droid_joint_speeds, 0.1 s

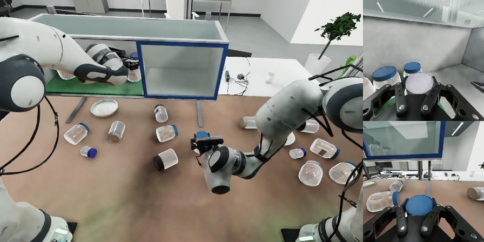R joints 28 34 32 -131 -128 102 152, 463 -88 114, 96 11 -24, 11 -99 2, 70. L joints -39 22 25 -100 -147 160 143, 783 313 361, 88 -39 -26, -40 -92 0, 73. Camera -144 34 822, 71 -1 -71, 2 -100 3

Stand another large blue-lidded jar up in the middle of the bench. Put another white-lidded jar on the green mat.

[-0.18, 0.06, 0.18, -0.01, -0.04, -0.07, -0.03, 0.32, 0.00, 0.01, 0.00, 0.01, 0.00, 0.00, 0.00, 0.30]
